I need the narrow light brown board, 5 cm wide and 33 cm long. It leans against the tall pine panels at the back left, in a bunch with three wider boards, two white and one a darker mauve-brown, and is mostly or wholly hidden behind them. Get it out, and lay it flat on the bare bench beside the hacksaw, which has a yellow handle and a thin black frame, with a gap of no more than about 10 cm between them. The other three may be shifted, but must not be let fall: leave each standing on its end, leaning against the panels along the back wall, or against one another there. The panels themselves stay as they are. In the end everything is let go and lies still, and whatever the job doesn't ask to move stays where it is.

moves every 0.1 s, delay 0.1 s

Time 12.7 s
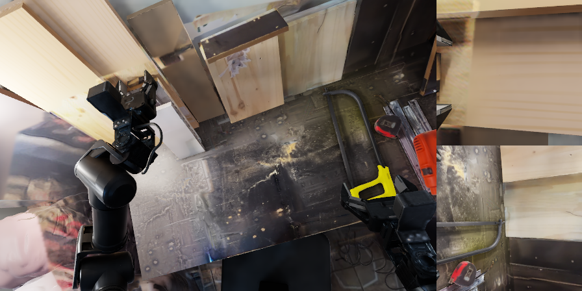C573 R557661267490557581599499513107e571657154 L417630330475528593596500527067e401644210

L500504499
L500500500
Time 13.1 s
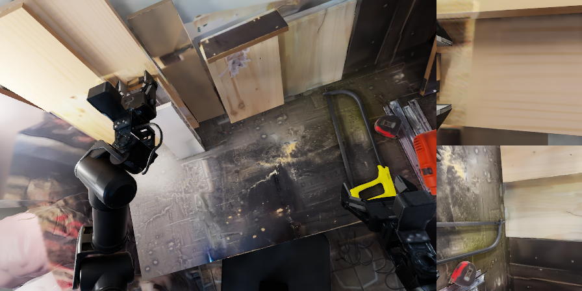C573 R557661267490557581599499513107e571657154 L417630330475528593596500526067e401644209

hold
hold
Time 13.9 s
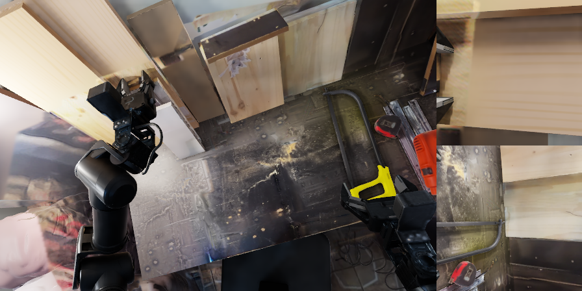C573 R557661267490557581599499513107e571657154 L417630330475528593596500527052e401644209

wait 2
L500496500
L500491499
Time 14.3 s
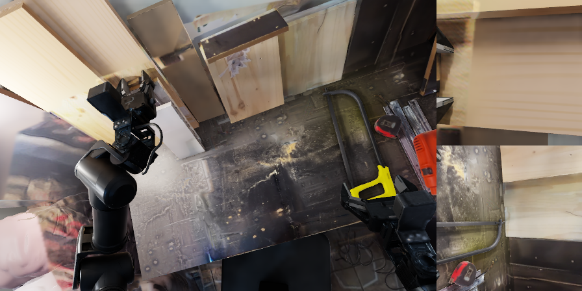C573 R557661267490557581599499513107e571657154 L417630330475528593596500527052e401644210

L500480500502500500490
L500469501504500501490
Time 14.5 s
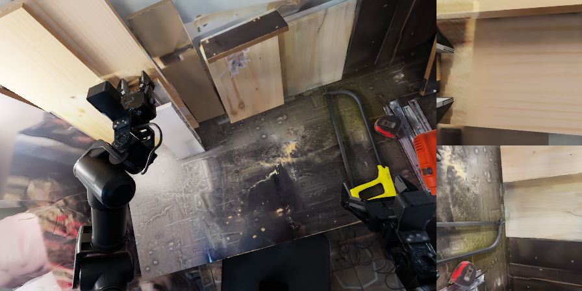C573 R557661267490557581599499513107e571657154 L418629330475529592596500526052e401643211

L499458503505500501490
L498455504505500501490
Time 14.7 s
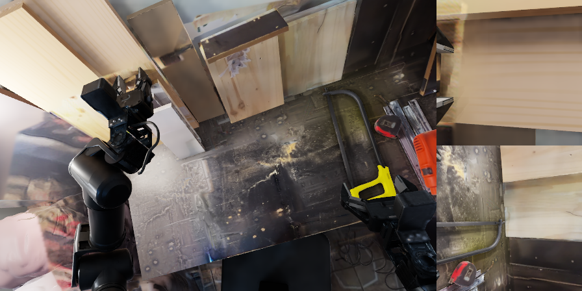C573 R557661267490557581599499513107e571657154 L418623330475527593597501526052e401641213

L497452505505499501490
L497453506505499501490
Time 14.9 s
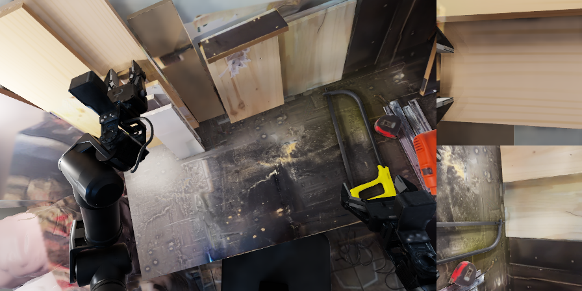C573 R557661267490557581599499513107e571657154 L417615331474525593596501526052e401639217

L497452507505500500490
L497453507503500500490
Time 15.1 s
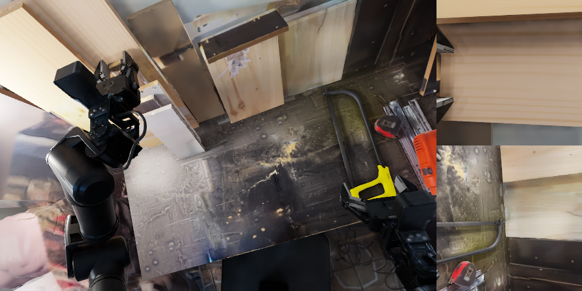C573 R557661267490557581599499513107e571657154 L417607332474523594597501526052e401636221

L497451507e509480530
L497449508503500500490e510477530
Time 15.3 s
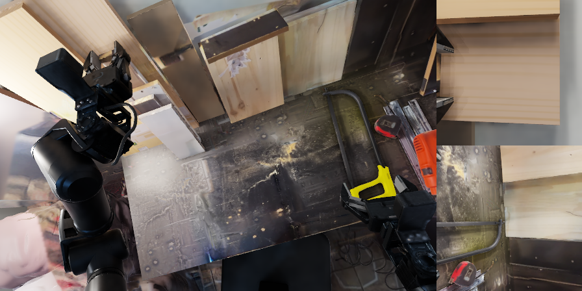C573 R557661267490557581599499513107e571657154 L416599334474523594596502526052e403632227

L497449508503500499490
L496449507503499499490
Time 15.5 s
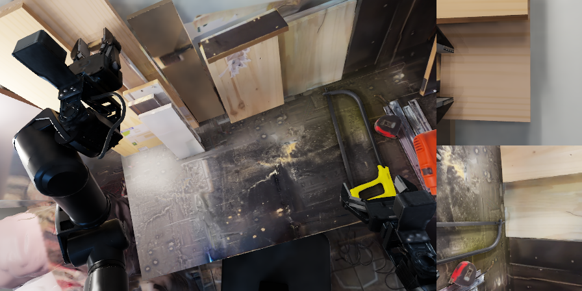C573 R557661267490557581599499513107e571657154 L416591335474522594597501526052e405627232

L497449507503499499490
L498450507
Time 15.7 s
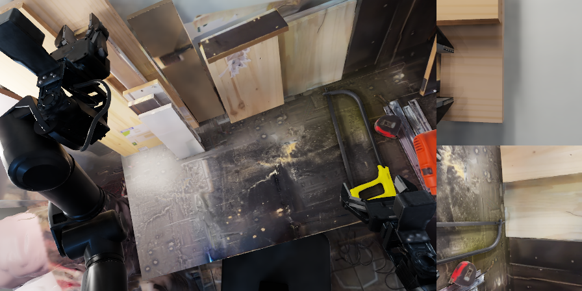C573 R557661267490557581599499513107e571657154 L415582337474522594596500527052e406622237

L498450507e496462517
L498449507e493459514
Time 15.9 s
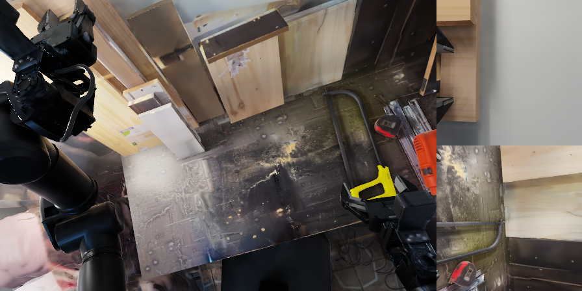C573 R557661267490557581599499513107e571657154 L416574338475522594597500526052e406615241

L496449507
L497451507503500501490
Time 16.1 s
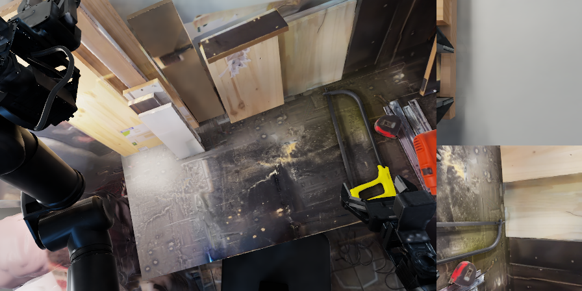C573 R557661267490557581599499513107e571657154 L414565340474522594596500527052e405607244

L499467503
L499485499
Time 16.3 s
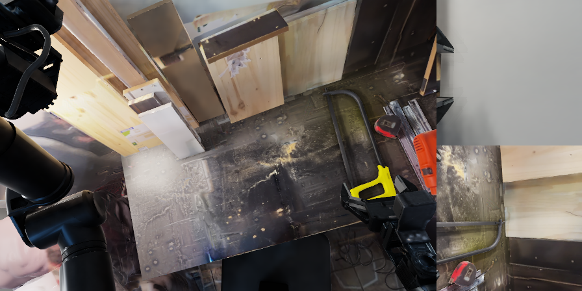C573 R557661267490557581599499513107e571657154 L414558341474519595596500526052e406602245

L500496499
L500497499
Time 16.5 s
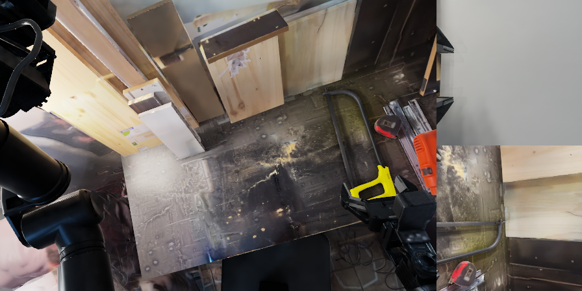C573 R557661267490557581599499513107e571657154 L414557341474519595596500526052e406601246

L500497499
L500497499
L500497500
L500497500
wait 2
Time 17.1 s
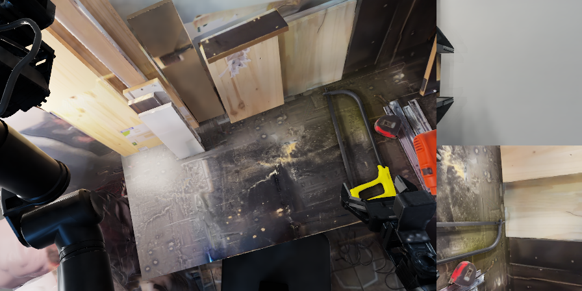C573 R557661267490557581599499513107e571657154 L414557341474519595596500526052e406601246

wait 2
L500493501
L499485502
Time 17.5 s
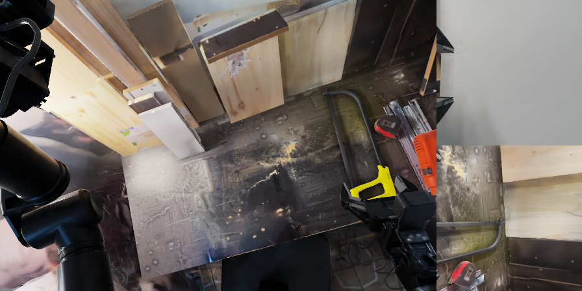C573 R557661267490557581599499513107e571657154 L414556341474519595596500527052e406600246

L501473501
L503465500e498465503
